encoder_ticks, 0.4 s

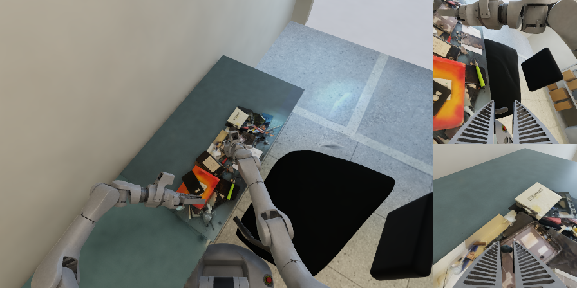R joints -5 11 -9 -41 -1 -41 0, 797 -34 40, 69 16 -71, 24 -97 1, 19. L joints 31 71 24 -108 -89 60 -31, 425 99 185, 10 -83 -55, -53 -52 67, 31. Camera 73 11 1279, 50 2 -87, 1 -100 -1
1989,2176,1947,1586,2031,1578,2042,19,2402,2859,2323,821,1037,2734,1697,31

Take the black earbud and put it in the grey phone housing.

2012,2154,1894,1642,2108,1617,2019,14,2402,2859,2323,821,1037,2734,1697,32
